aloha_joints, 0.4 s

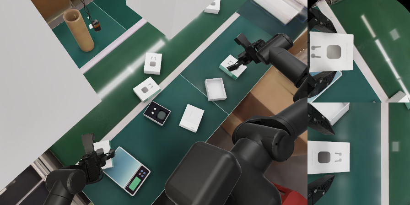R joints 52 -69 -39 -76 -49 41 35, 259 -720 49, 35 0 -94, 0 -100 0, 108. L joints -89 54 -108 -111 112 44 33, 421 165 78, 28 -20 -94, -56 -83 1, 98. Camera 166 59 1075, 24 -25 -94, -72 -69 0
[-1.556, 0.947, -1.893, -1.945, 1.946, 0.764, 0.582, 0.91, 0.914, -1.205, -0.686, -1.333, -0.853, 0.711, 0.612, 1.00]

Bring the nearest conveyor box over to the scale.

[-1.650, 0.988, -1.972, -2.093, 1.343, 0.890, -0.011, 0.87, 1.120, -1.018, -1.013, -1.792, -0.801, 0.922, 0.576, 1.00]
